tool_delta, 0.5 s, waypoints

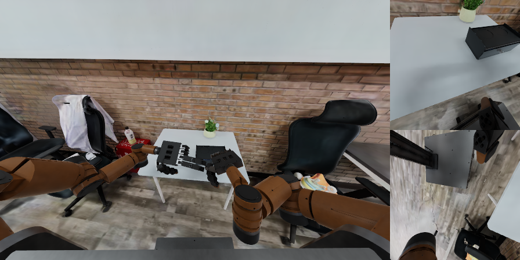R 145 575 365, 11 95 -28, -55 -18 -82, 150, tips -93 -45 167, -184 -207 116, -160 -231 112, -37 -90 43, -19 -109 34. L -70 577 435, 27 93 23, 90 -33 28, 151, tips -96 46 167, -184 208 115, -160 232 111, -37 90 43, -18 109 36. Base. Camera 717, 0 57 82, 100 0 0

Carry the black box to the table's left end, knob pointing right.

R501500500500500500500t499500500i500500500r500500499l500500500 L500499500500500500500t501500500i501499501m501500501r500500499l500500499 B521488503
